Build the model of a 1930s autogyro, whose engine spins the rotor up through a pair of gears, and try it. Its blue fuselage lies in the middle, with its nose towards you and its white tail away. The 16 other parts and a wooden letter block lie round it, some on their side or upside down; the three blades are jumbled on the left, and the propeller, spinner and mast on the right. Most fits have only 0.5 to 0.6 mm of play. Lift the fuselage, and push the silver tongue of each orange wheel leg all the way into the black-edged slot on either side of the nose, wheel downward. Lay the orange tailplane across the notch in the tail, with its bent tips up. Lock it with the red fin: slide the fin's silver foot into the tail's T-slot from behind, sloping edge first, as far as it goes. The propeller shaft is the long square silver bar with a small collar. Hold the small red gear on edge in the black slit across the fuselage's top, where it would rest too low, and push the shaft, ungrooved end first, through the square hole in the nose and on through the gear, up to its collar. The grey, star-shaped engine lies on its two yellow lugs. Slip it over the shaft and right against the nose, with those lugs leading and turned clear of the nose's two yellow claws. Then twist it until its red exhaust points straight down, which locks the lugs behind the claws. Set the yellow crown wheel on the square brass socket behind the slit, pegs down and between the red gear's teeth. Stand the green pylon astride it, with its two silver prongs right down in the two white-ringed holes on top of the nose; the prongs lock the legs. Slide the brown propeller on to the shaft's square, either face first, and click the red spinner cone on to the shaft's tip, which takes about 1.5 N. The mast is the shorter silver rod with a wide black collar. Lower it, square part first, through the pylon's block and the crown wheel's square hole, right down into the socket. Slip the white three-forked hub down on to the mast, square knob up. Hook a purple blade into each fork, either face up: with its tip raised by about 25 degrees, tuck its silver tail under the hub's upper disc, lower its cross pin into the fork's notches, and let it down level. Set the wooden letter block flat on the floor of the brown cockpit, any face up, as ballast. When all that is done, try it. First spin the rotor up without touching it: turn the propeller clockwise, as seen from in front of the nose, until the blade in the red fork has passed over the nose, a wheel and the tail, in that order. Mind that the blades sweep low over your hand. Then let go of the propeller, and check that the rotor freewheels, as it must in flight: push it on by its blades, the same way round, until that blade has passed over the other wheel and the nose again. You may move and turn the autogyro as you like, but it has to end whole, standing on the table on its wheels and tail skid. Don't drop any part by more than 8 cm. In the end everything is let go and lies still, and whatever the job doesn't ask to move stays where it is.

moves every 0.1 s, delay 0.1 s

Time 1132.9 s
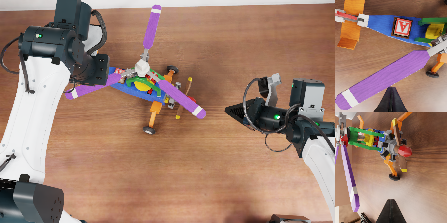C569 R538685322422550538554584501000 L456671338502596529599501490000

L492516510497498501500
L493514510497498501500
L494511508
L496510507
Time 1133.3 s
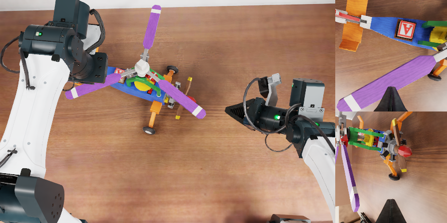C569 R538685322422550538554584501000 L455673339502596528600501491000

L496509506
L496508506
L496508506
L496508506
L497506505
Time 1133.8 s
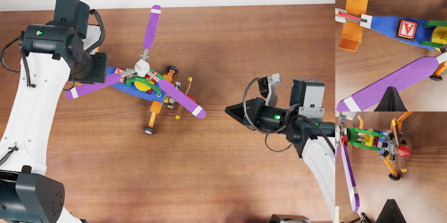C569 R538685322422550538554584501000 L455674339501596527600501492000

L498502504
L499499503
L500499502
hold
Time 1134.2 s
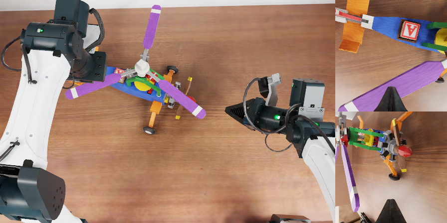C569 R538685322422550538554584501000 L454675340501597526600501492000

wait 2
L497504512500499500500
L494508524500498500500
L494517520
L497524509
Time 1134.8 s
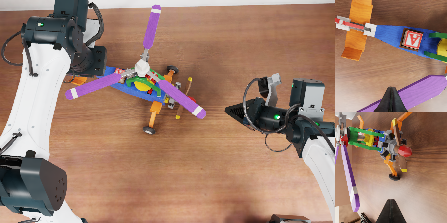C569 R538685322422550538554584501000 L453677346501596527600501494000

L500524495
L501528484497501500500
L504519473497502500500
L506504466
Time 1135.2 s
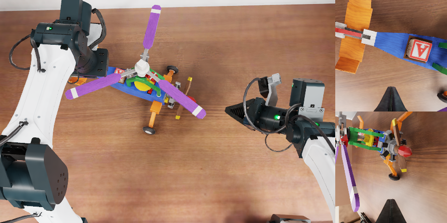C569 R538685322422550538554584501000 L453686347500596526600501494000

L510493463501504500500
L515491462502506500500
L520496462501508500500
L522499462500508500500
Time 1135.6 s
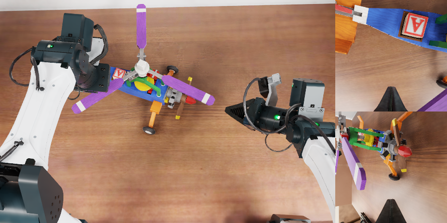C569 R538685322422550538554584501000 L455686338501596527600501491000

L521500467499509500500
L520500470500508500500
L518501475500507500500
L516501477499507500500
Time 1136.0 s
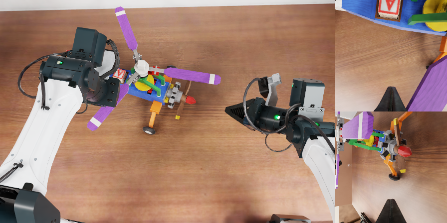C569 R538685322422550538554584501000 L462686329504596526598501482000

L515501481499507500500
L515501481499507500500
L515500480499507500500
L515499480499507500500
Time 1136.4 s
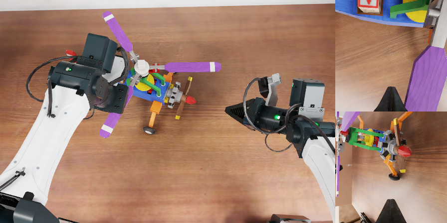C569 R538685322422550538554584501000 L466685327505596526597501477000

L512490482499506500500
L509482482499505500500
L506470487500503500500
L505458495503502499500
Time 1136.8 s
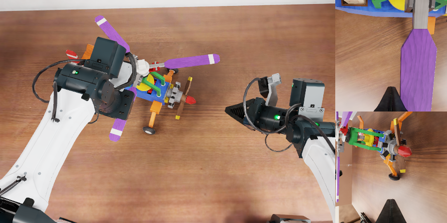C569 R538685322422550538554584501000 L470682322506597522596501472000

L504468497504502499500
L503483497503502499500
L502495493
L502496493
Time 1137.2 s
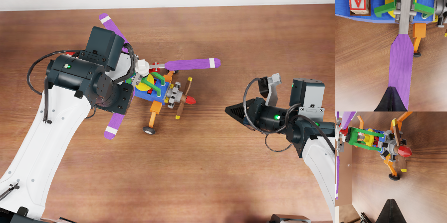C569 R538685322422550538554584501000 L470675323507596526596501472000

L502496493
L502496493
L502496494
L501496495
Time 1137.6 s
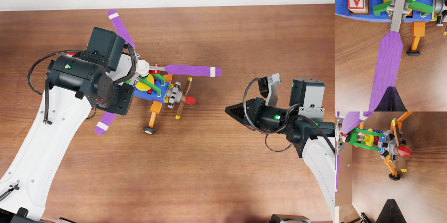C569 R538685322422550538554584501000 L470675323507596525596501471000

L500498497
L500500498
L500502499
L500502499
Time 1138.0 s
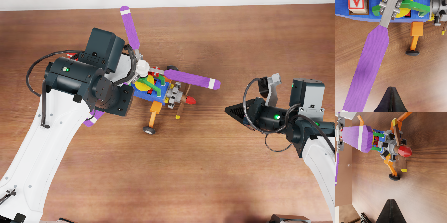C569 R538685322422550538554584501000 L471674322507596526596501471000

L500502499
L500502499
L500502499
L500502499
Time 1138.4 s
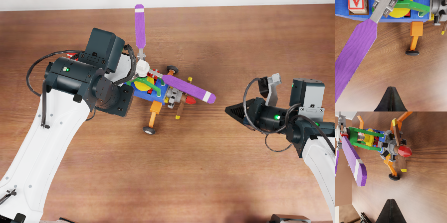C569 R538685322422550538554584501000 L471674322507596526596501470000

hold
hold
L500502499
hold
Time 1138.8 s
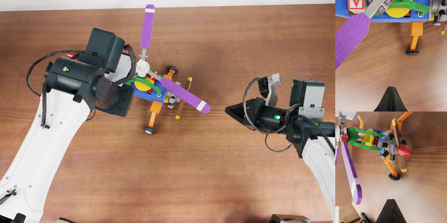C569 R538685322422550538554584501000 L471674322507596526595501470000

hold
hold
hold
hold
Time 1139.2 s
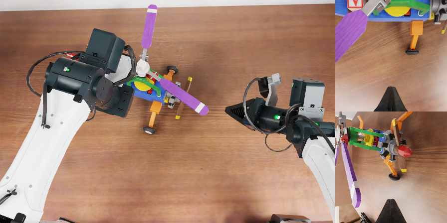C569 R538685322422550538554584501000 L471674321507596526595501470000

L495493513502497500500
L490486525505495499500
L487479537507494498500
L488483533506495498500
L487492535506494498500
L487499537506493499500
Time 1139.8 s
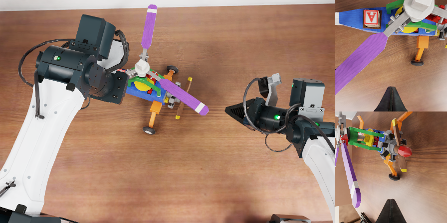C569 R538685322422550538554584501000 L467670329507595531597501475000

L485501542507492498500
L487502537506493499500
L489503531506494499500
L491503527505495499500
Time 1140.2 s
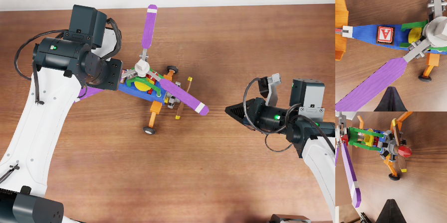C569 R538685322422550538554584501000 L464672338506593536598501481000

L491504523504495499500
L491507519502496499500
L492507517502496499500
L493508515502496499500
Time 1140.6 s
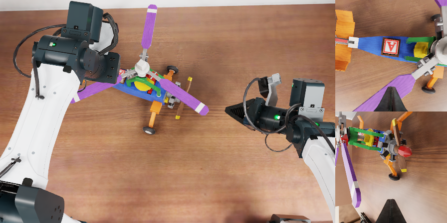C569 R538685322422550538554584501000 L463672343506591541599501483000

L493510514501496499500
L493512513500496499500
L493513512499496499500
L494512509499497500500
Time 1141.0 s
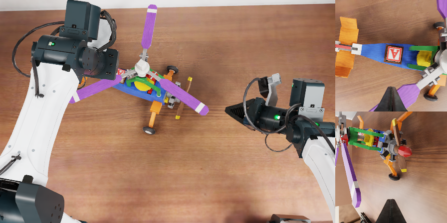C569 R538685322422550538554584501000 L462673347506590544599501485000

L494510507498497500500
L495509506498497500500
L495508506499497499500
L495507506499497499500
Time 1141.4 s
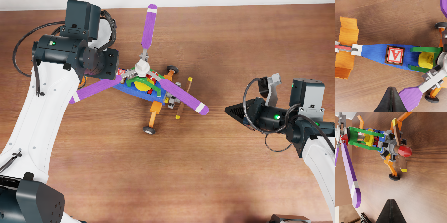C569 R538685322422550538554584501000 L462673347506590543599501485000

L495507506499497499500
L496507505
L498504504
L499501502
